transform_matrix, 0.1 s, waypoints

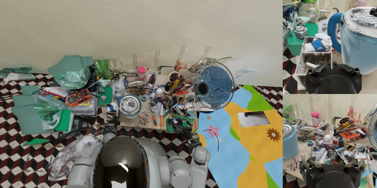R 301 -340 276, 79 20 -58, 25 -97 1, 97. L 400 165 96, 76 -2 -65, -3 -100 -1, 2. Camera 71 -43 1368, 39 -1 -92, -2 -100 1
right matrix: 0.558 0.251 0.791 0.301 0.153 -0.968 0.199 -0.340 0.816 0.009 -0.578 0.276; gripper: 0.097
left matrix: 0.646 -0.030 0.763 0.400 -0.027 -0.999 -0.017 0.165 0.763 -0.009 -0.647 0.096; gripper: 0.002

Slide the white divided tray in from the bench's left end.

left matrix: 0.647 -0.032 0.762 0.400 -0.024 -0.999 -0.022 0.163 0.762 -0.004 -0.647 0.096; gripper: 0.000
